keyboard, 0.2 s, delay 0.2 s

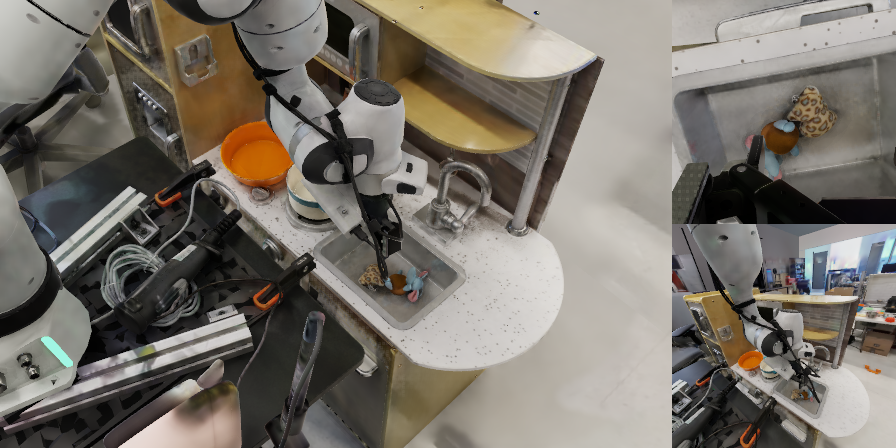R 56 993 777, -1 100 -2, -54 1 84, 88. Camera 1136, 0 77 64, 100 0 0

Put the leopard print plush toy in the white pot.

> d1 f6 w1
